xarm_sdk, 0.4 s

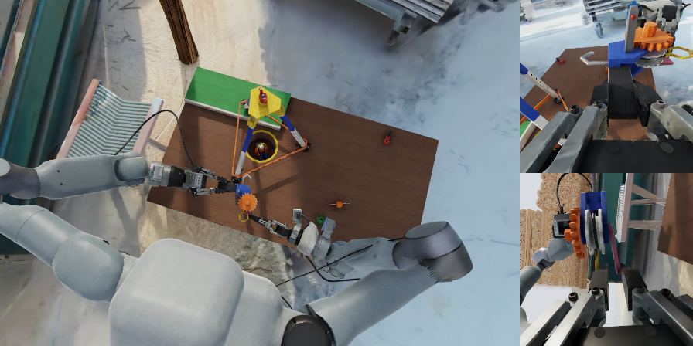R 243 -20 386, 11 99 -3, 14 -5 -99, 15. L 308 71 408, 18 -93 -31, -98 -14 -14, 24. Camera 115 -83 1541, 23 7 -97, 30 -95 0
right.set_servo_cartesian([242.9, -20.4, 386.4, -91.7, -8.5, -5.9])
right.set_gripper_position(127)
left.set_servo_cartesian([308.2, 71.4, 408.2, -155.8, -70.2, -104.5])
left.set_gripper_position(201)

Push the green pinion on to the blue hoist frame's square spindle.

right.set_servo_cartesian([240.8, -61.9, 384.1, -93.6, -9.4, -4.4])
right.set_gripper_position(414)
left.set_servo_cartesian([308.5, 71.4, 408.3, -155.8, -70.2, -104.5])
left.set_gripper_position(0)
